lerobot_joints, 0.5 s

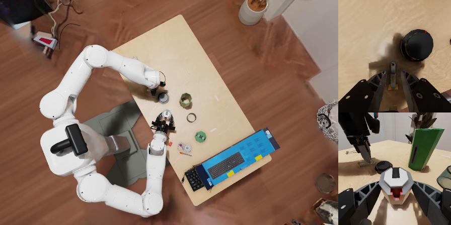R joints -33 -43 -12 -99 65 -1 -11, 449 1 42, 56 67 -49, 76 -65 0, 60. L joints -4 -56 40 -80 -129 50 21, 448 196 27, 0 -1 -100, -39 -92 0, 29. Camera 388 -162 1407, 6 12 -99, 90 -43 0
{"right_j1.pos": -32.6, "right_j2.pos": -42.9, "right_j3.pos": -11.6, "right_j4.pos": -98.6, "right_j5.pos": 65.5, "right_j6.pos": -0.8, "right_j7.pos": -11.1, "right_grip.pos": 72, "left_j1.pos": -4.4, "left_j2.pos": -55.6, "left_j3.pos": 40.1, "left_j4.pos": -80.3, "left_j5.pos": -129.4, "left_j6.pos": 49.8, "left_j7.pos": 21.5, "left_grip.pos": 35}

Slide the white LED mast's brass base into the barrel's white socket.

{"right_j1.pos": -32.6, "right_j2.pos": -42.9, "right_j3.pos": -11.6, "right_j4.pos": -98.6, "right_j5.pos": 65.5, "right_j6.pos": -0.8, "right_j7.pos": -11.1, "right_grip.pos": 55, "left_j1.pos": -5.0, "left_j2.pos": -58.5, "left_j3.pos": 45.0, "left_j4.pos": -78.7, "left_j5.pos": -129.7, "left_j6.pos": 46.6, "left_j7.pos": 17.9, "left_grip.pos": 33}
